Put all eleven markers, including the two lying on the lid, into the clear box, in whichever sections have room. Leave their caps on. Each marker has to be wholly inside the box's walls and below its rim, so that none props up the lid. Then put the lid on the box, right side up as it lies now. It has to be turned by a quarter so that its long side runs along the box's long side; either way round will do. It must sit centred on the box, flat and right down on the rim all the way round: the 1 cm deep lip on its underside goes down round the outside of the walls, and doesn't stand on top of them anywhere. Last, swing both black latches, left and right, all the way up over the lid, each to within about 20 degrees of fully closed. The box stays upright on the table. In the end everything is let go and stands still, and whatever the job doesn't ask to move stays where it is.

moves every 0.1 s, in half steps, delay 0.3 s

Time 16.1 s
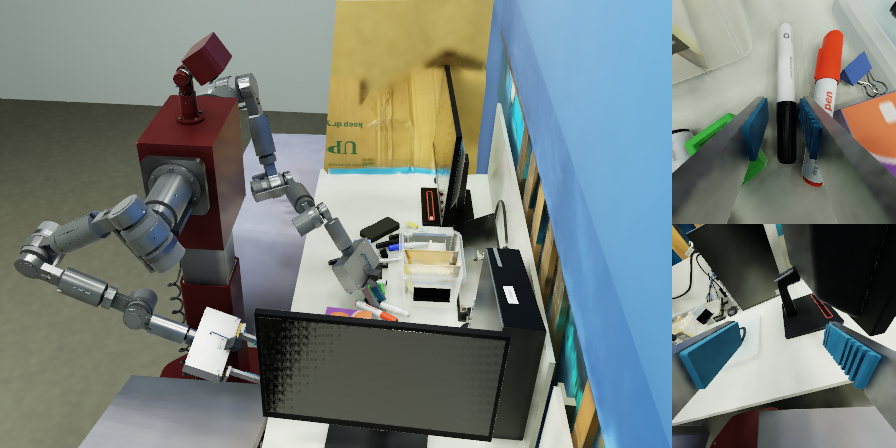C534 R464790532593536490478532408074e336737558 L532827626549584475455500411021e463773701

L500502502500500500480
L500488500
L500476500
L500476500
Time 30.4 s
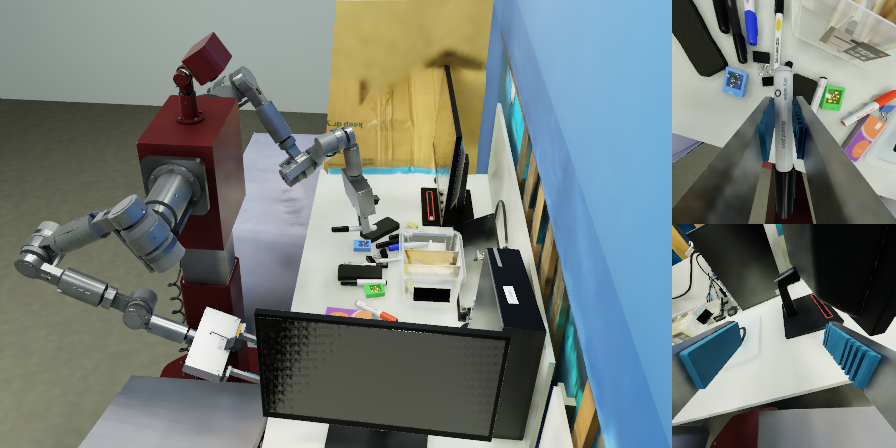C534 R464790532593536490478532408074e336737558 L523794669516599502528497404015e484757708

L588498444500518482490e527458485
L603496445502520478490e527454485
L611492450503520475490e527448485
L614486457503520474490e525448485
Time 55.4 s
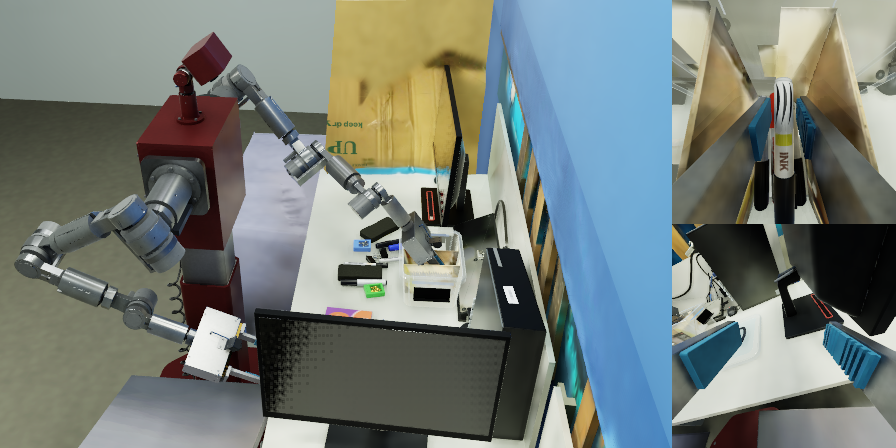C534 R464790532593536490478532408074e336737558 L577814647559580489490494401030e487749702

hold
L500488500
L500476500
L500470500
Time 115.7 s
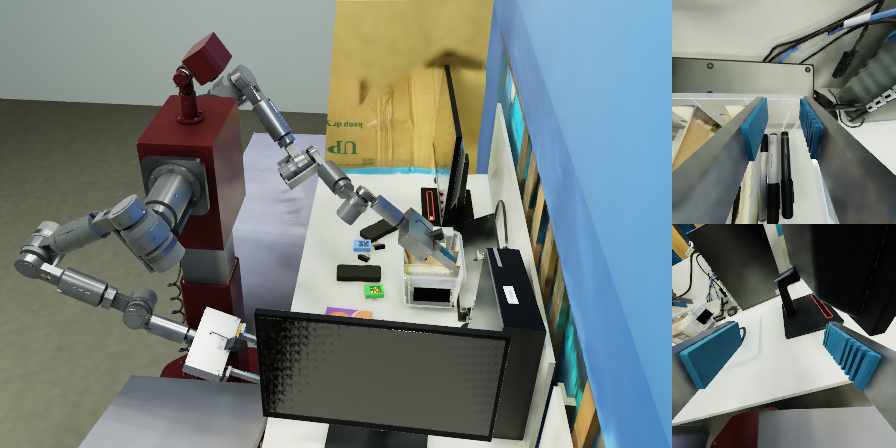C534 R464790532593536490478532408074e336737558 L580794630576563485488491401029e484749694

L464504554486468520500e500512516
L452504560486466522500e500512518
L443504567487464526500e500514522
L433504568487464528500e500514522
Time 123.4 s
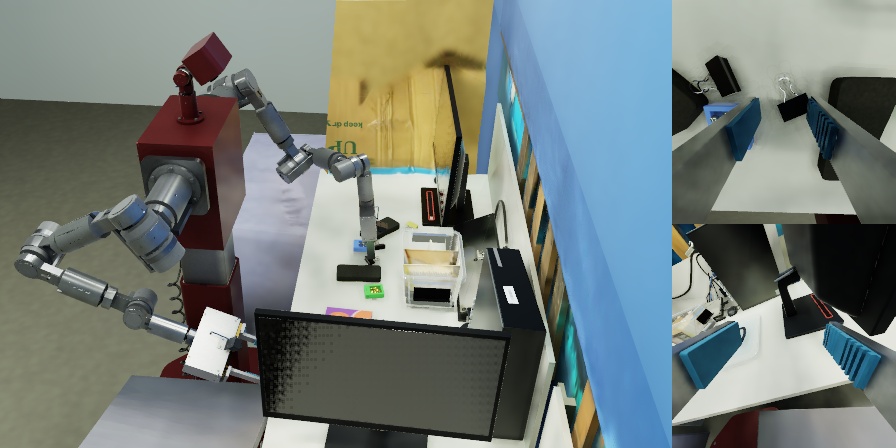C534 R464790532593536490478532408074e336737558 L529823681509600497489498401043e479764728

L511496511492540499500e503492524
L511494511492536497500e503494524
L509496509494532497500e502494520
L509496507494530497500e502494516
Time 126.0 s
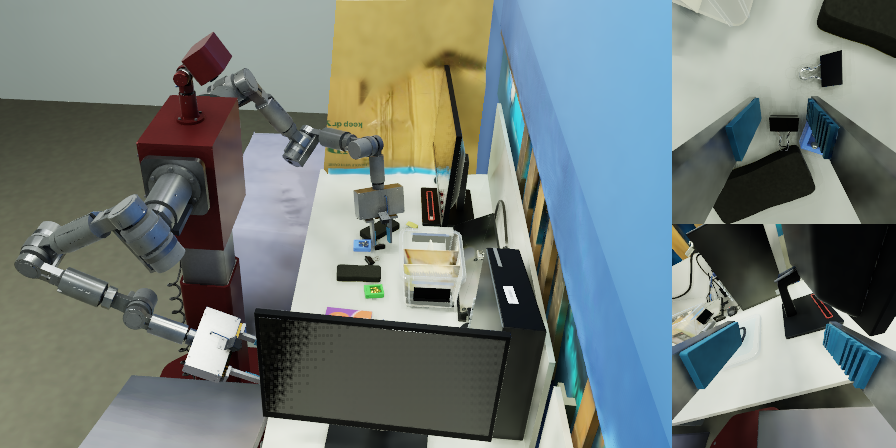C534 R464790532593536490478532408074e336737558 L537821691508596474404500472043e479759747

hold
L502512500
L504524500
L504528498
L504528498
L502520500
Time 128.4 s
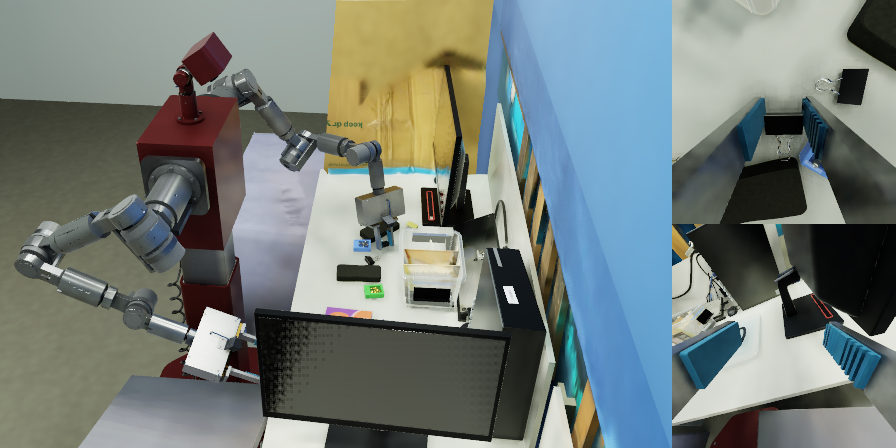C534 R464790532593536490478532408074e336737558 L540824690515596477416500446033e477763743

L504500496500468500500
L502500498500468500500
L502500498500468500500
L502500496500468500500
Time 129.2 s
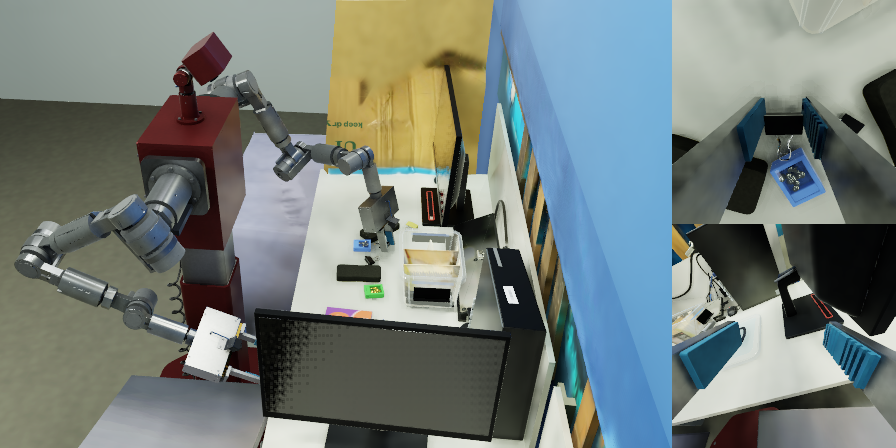C534 R464790532593536490478532408074e336737558 L542823688524596487452500412033e474768734

L502500496500468500500
L502500496500468500500
L502500496500468500500
L502500498500468500500
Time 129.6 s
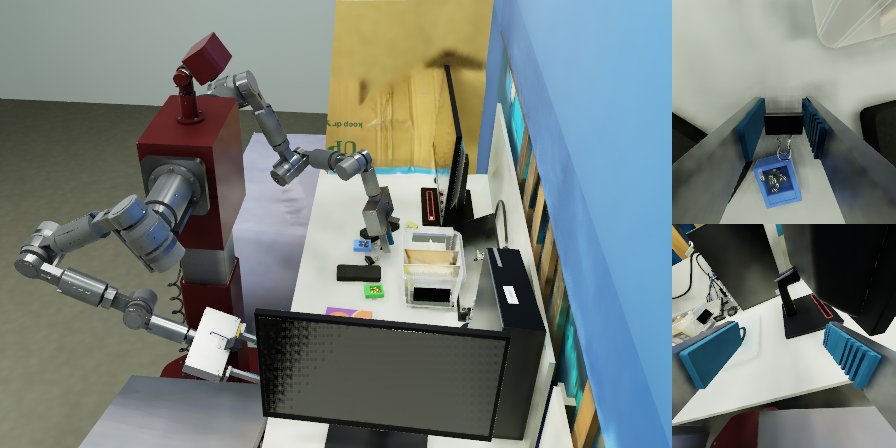C534 R464790532593536490478532408074e336737558 L542823688527596493476500403033e473770728

L502500498500466500500
L502506498500472500500
L500510498500480500500
L500512500500482500500
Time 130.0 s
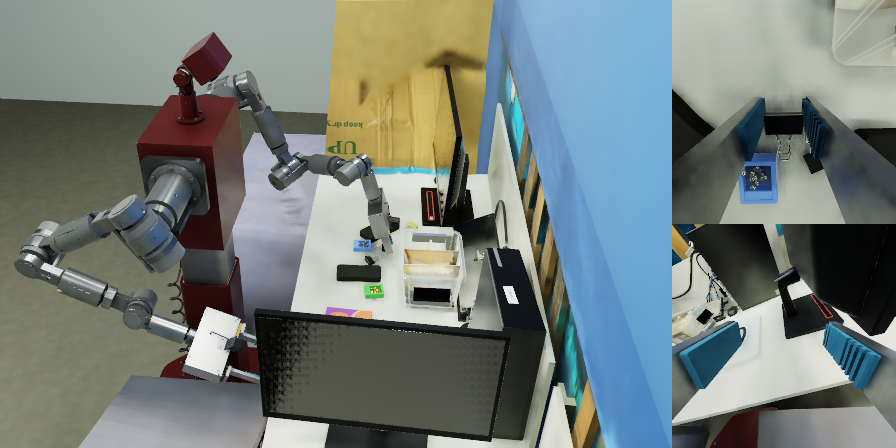C534 R464790532593536490478532408074e336737558 L543823687528596500501500400033e472770722

L500512500500482500500
L500514500500490500500
L500516498
L500510498
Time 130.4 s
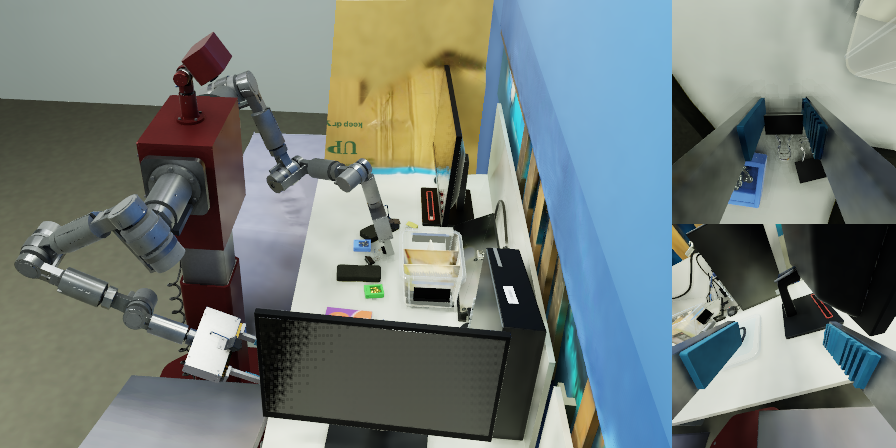C534 R464790532593536490478532408074e336737558 L543826687528596505516500401033e471771719

L500504500500500500514
L500500500500500500509
hold
hold
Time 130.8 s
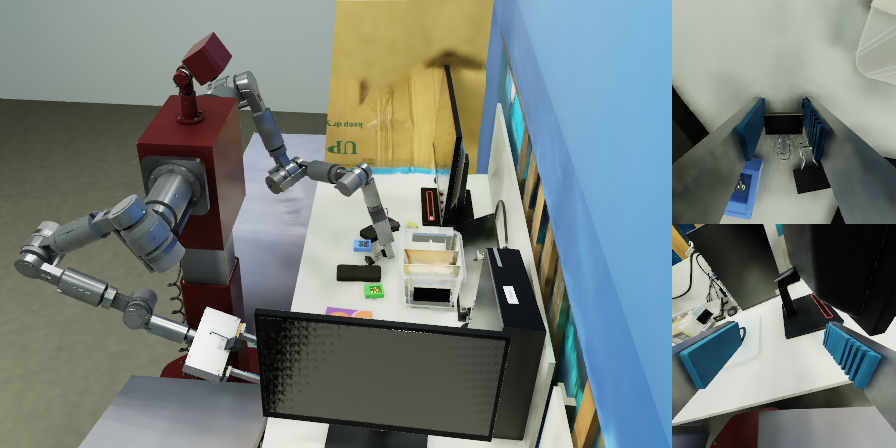C534 R464790532593536490478532408074e336737558 L543828687527596505517500401041e471771718

hold
hold
hold
L496488498
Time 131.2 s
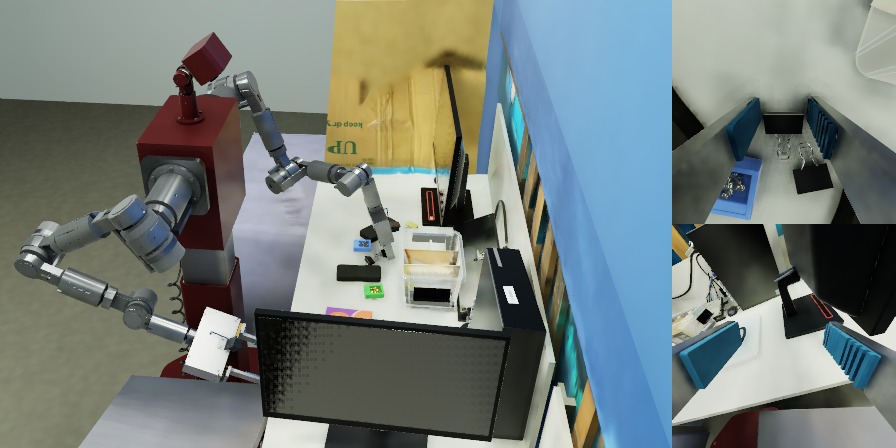C534 R464790532593536490478532408074e336737558 L543828687527596505517500401042e471771718

L494478499
L494474499e509494509
L492472499e511494511
L492474501
L496486500
hold
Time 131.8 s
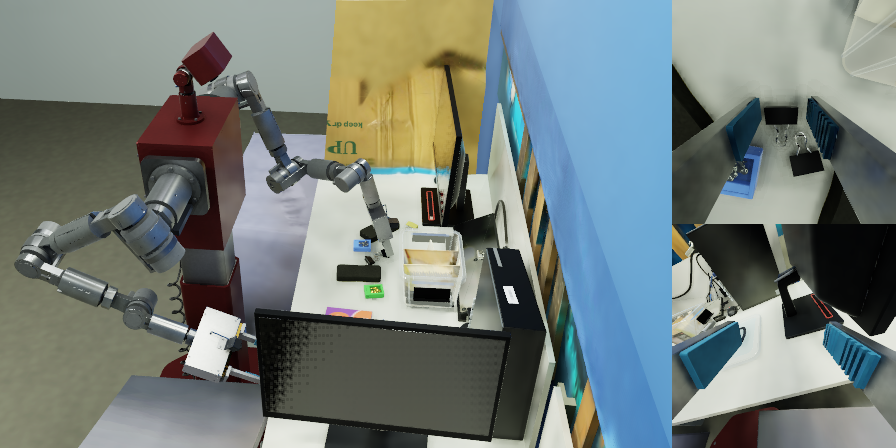C534 R464790532593536490478532408074e336737558 L541823687528596505517500401042e472771718

hold
hold
L500502500502502498500e494504501
L502506502505514489500e477518507
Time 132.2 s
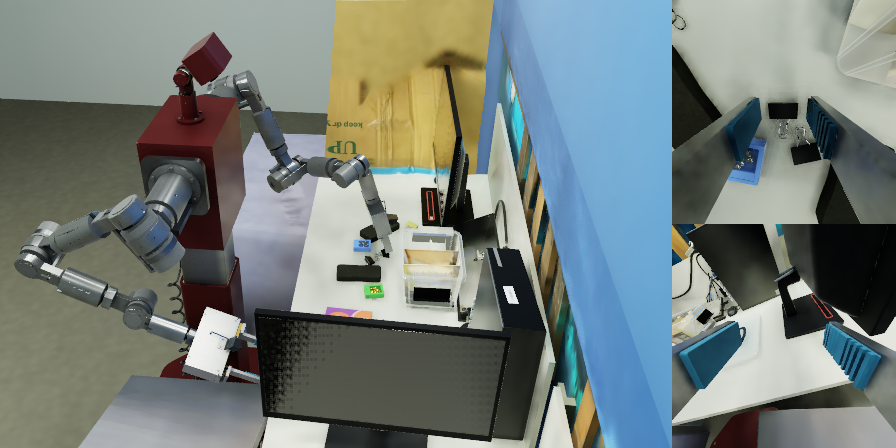C534 R464790532593536490478532408074e336737558 L541821687528596505517500401042e471771719

L500510500510528477500e452536517
L492508497513538468500e428548524
L481498492514544466500e412550528
L470486487516546464500e405544528
L464474484514544464500e403538531
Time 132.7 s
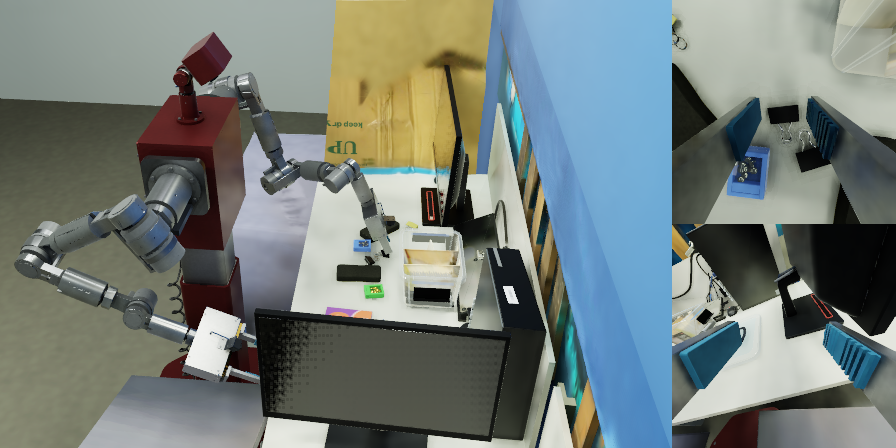C534 R464790532593536490478532408074e336737558 L541822686543590504498505400042e463776722

L460468484513536468500e412528528
L465468490509526475500e430518520
L477478492506516485500e457510511
L492492497504506496500e484502504
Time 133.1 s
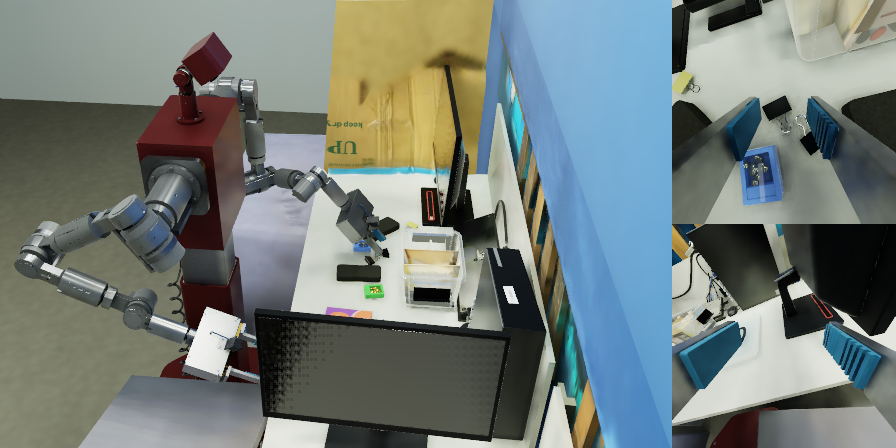C534 R464790532593536490478532408074e336737558 L534816683564576496471520407042e446784727

L498498500
hold
hold
hold
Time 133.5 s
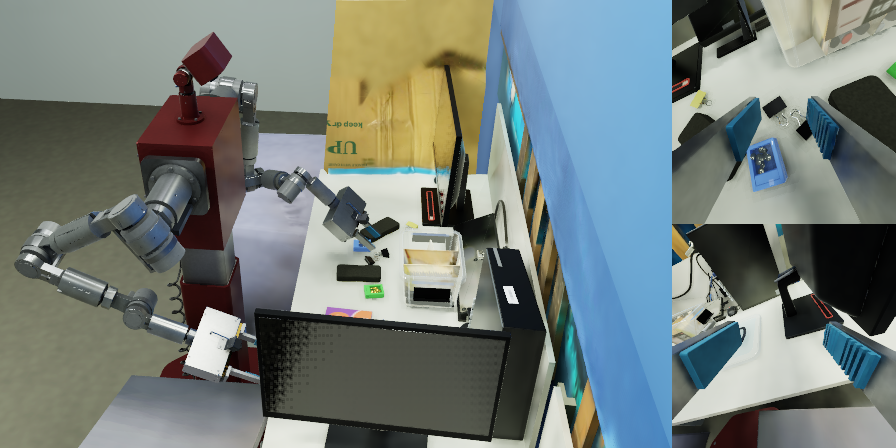C534 R464790532593536490478532408074e336737558 L531814682569573493465524409042e439786729

Le496500502
L502498498500504496500e492500505
L506498495501508494500e487502509
L506500495503512492500e483502510
L509496493503516488500e475502515
L509496493504518485500e472502517
L507494491506520483500e468502520
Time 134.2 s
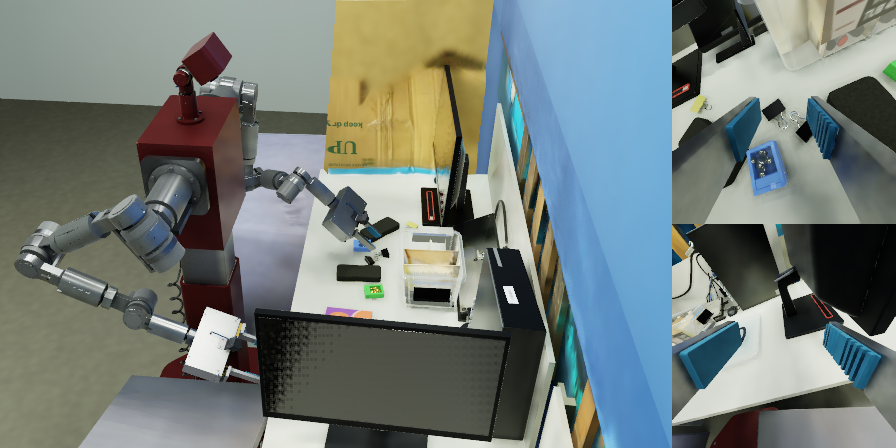C534 R464790532593536490478532408074e336737558 L532813681571570490461527412042e437786730

L505490489506522481500e464500522
L505488489508526477500e460498524
L501486490511528475500e456498525
L495482487513530472500e454496525
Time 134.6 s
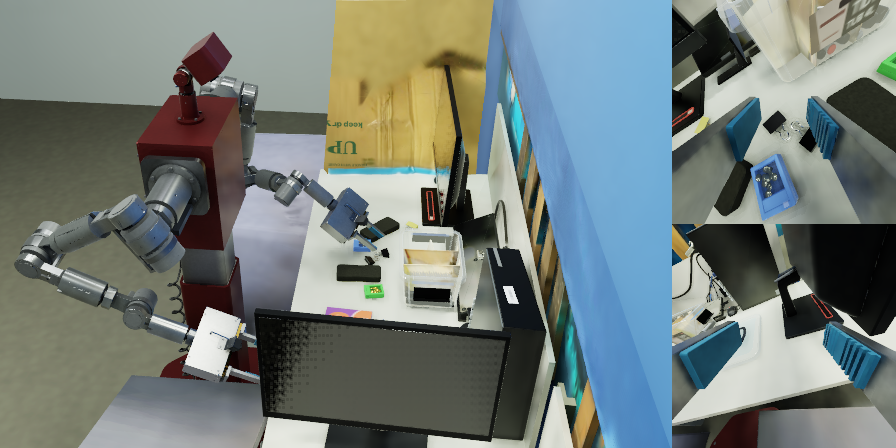C534 R464790532593536490478532408074e336737558 L534812679576562482452535419042e430786734

L488478483513532470500e455494527
L480474482515532470500e453490529
L474472481517532468500e453488529
L465470478516534466500e453486529
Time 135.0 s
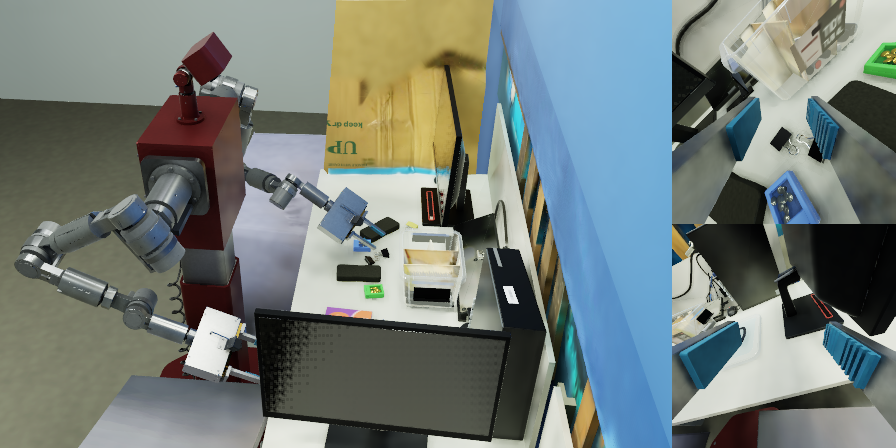C534 R464790532593536490478532408074e336737558 L533807675582546467444555438042e420785740

L455470475518536464500e451484529
L447468474518536464500e453482529
L438468470516536464500e455480529
L430468469516536464500e457478529
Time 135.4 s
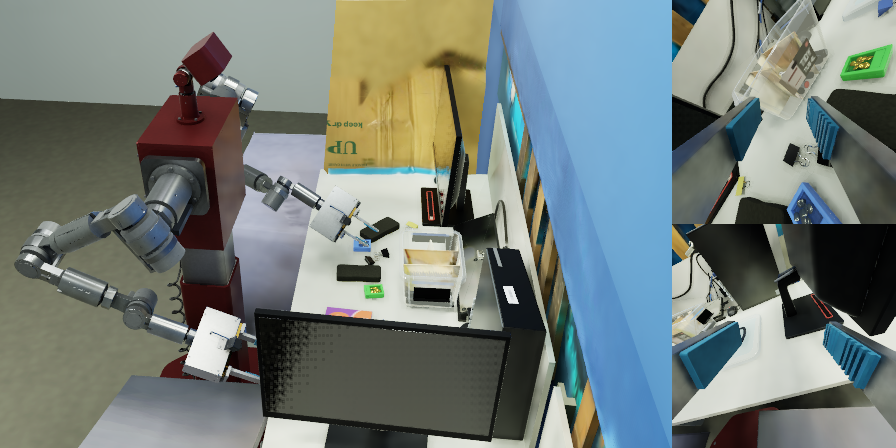C534 R464790532593536490478532408074e336737558 L526802671582532453447573457042e412782745

L424470470516536464500e459476527
L419470473514534466500e461476526
L415472473513534468500e464474524
L413474475509532469500e466476524
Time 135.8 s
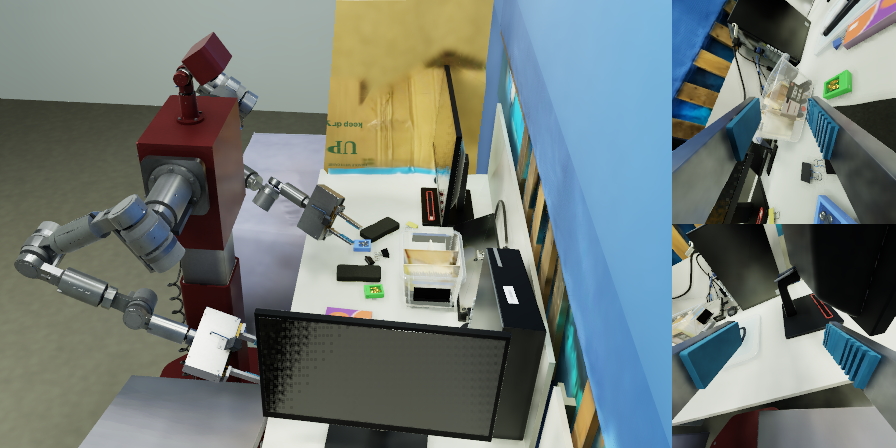C534 R464790532593536490478532408074e336737558 L513795665574518435461590480042e403778751

L413476477509530469500e470476521
L415476481505528475500e474476519
L420478485505526475500e476478519
L426482488504522477500e480480516
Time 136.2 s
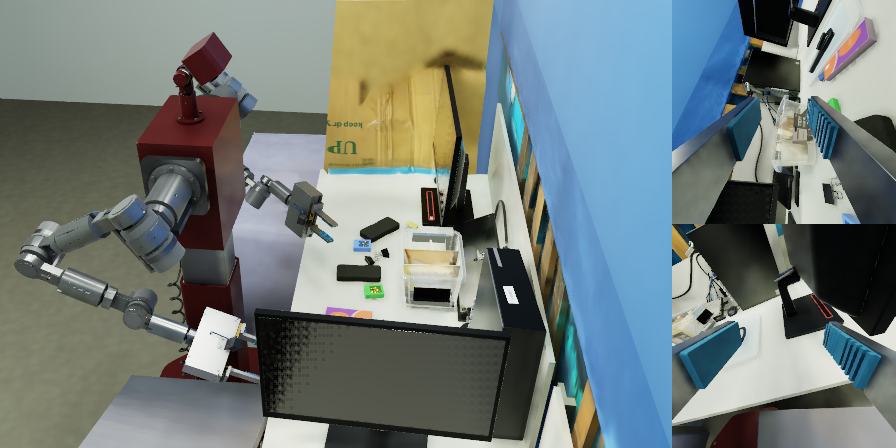C534 R464790532593536490478532408074e336737558 L495789660560507421480598494042e396773756

L437484491502520482500e483482512
L447488494502516486500e487486509
L461492496501512490500e491490507
L475494497500506496500e494494505
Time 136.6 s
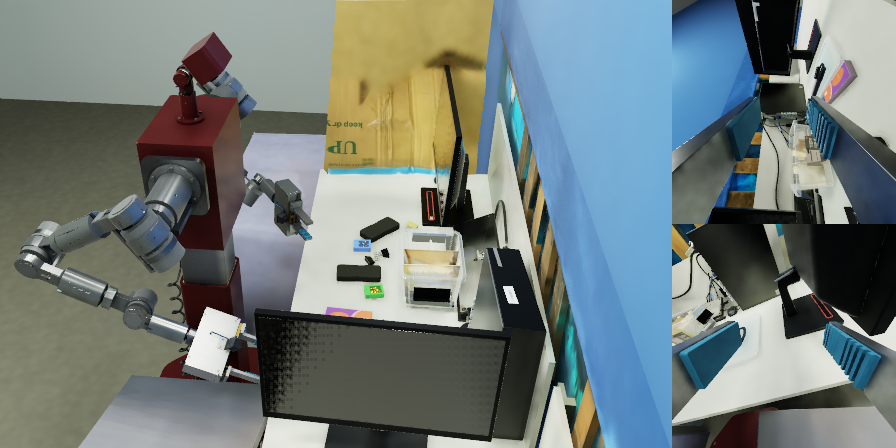C534 R464790532593536490478532408074e336737558 L480785657547501412496600499042e392769759

L490496499e496496502
L494498499
L496498498
hold
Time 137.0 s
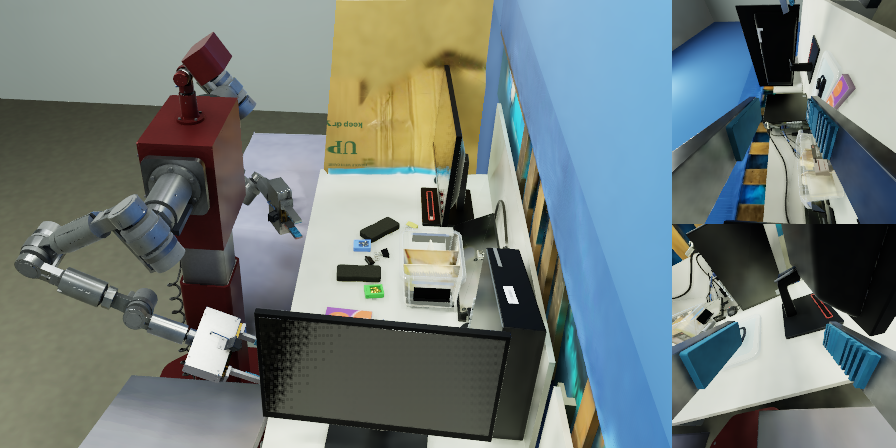C534 R464790532593536490478532408074e336737558 L475784657543500410500600500042e390768760

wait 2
R505506508502498502500e502506498
R514526533506494503500e507522493
R527550565509488507500e517542490
R540566592511484511500e528562483
R548574609511482513500e540578476
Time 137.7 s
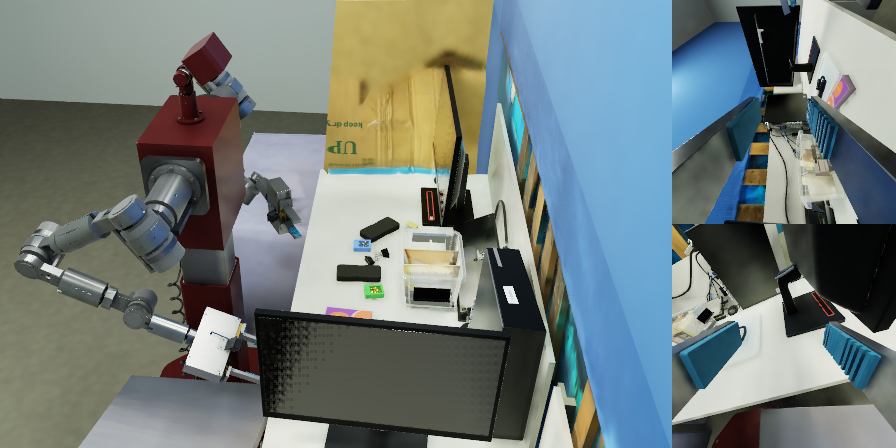C534 R465792535592538493479534408074e338740557 L475784656543500410500600500042e390768760

R555576617504480514500e553586468
R558570612495478513500e565590465
R561558598487482509500e577588464
R565544579480488502500e584582463
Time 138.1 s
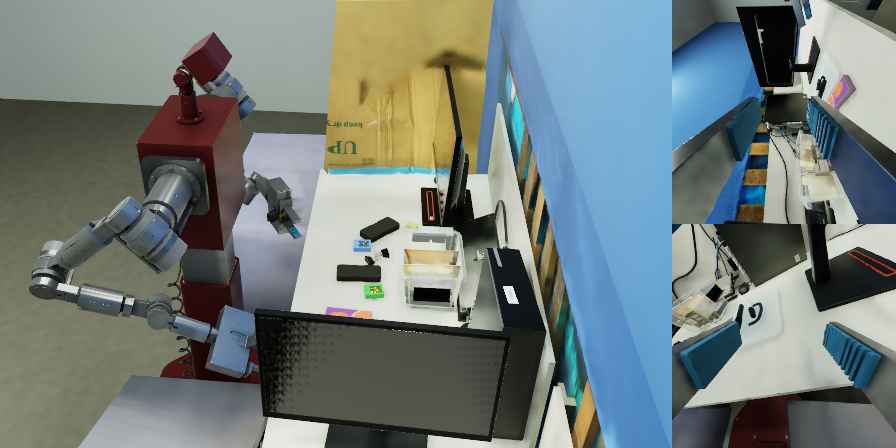C534 R474808558588547508487539409074e346754553 L475784656543500410500600500042e390768760

R571524557473492493500e591572464
R572504536470496485500e591562464
R571486520472500479500e589550466
R568470511475500475500e581538471
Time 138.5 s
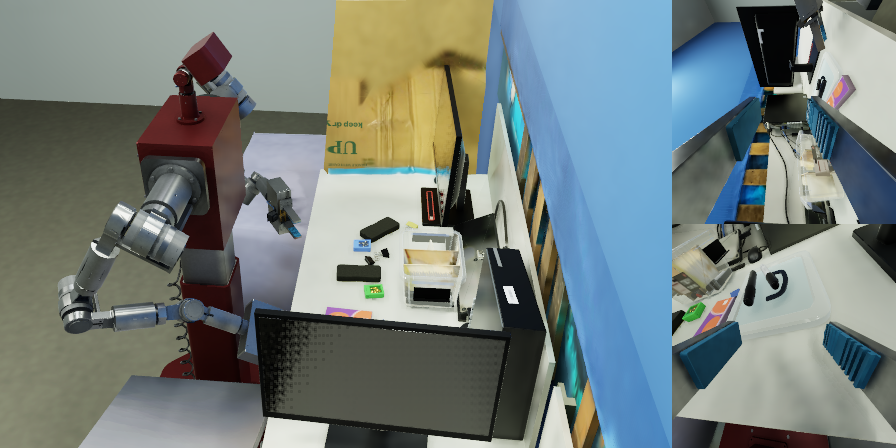C534 R488819575586551509495527404074e362770545 L475784656543500410500600500042e390768760

R557462506479500476500e568528477
R541466504484502480500e553518484
R525478503491502487500e531510491
R510490501495500494500e512504497
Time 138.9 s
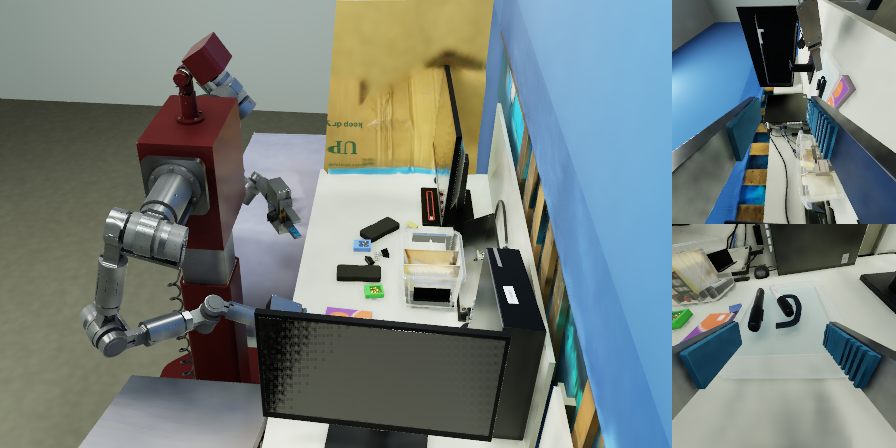C534 R502813578593536500497509400074e378779539 L475784656543500410500600500042e390768760

hold
hold
hold
hold
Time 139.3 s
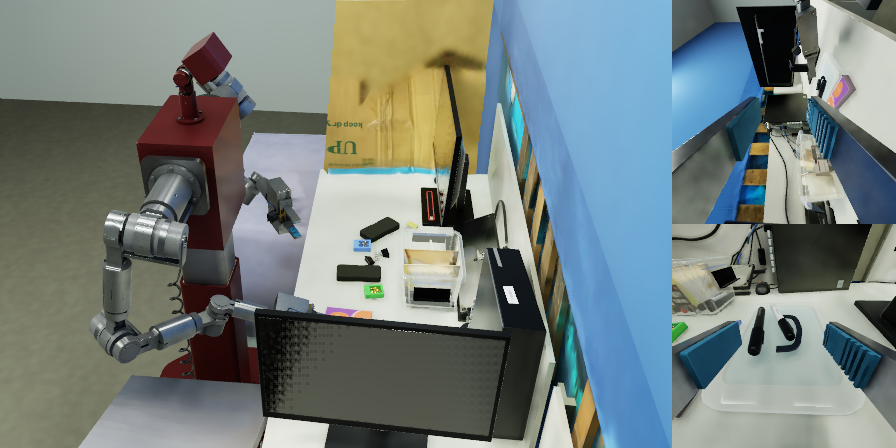C534 R504811579595532499497505400074e384781538 L475784656543500410500600500042e390768760

R505504511502498498500e512502497
R518512534503494494500e539510490
R533516549501490490500e570514482
R543518548498488486500e586512477
R542514534498490486500e582506479
R530508515497494490500e555502486
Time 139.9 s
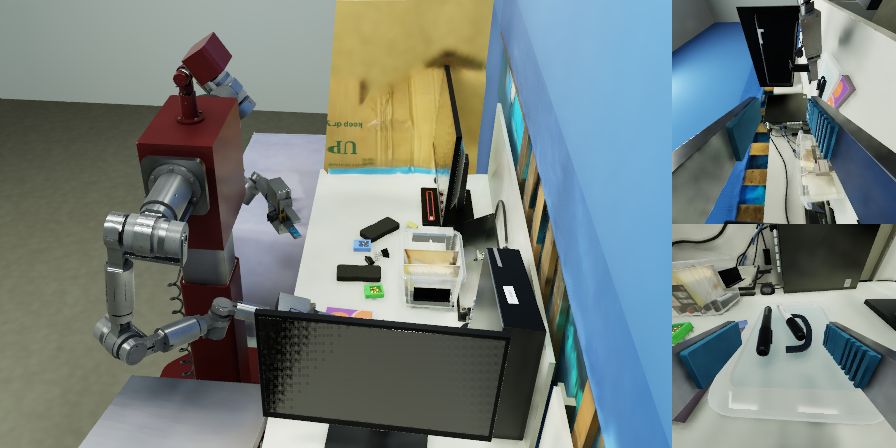C534 R508814585596528503501507400074e390782536 L475784656543500410500600500042e390768760

R513502505e521500494
hold
hold
hold
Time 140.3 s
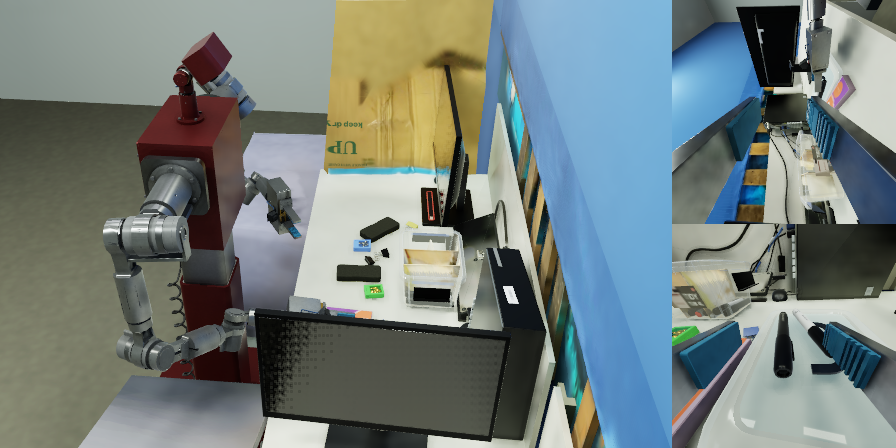C534 R514815589597521507506506400074e403783533 L475784656543500410500600500042e390768760

hold
R500500500500500500460
R500500498500500500460
R500500500500500500480
R500500500500500500493
